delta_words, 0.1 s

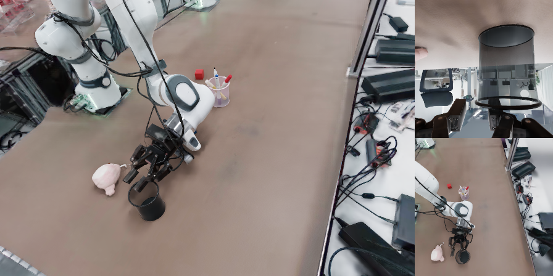R -290 647 428, -63 26 -74, 76 0 -65, 30. Camera 751, -8 74 67, 99 11 0

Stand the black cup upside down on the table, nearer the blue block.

R down 1 tipaway 0 close 1
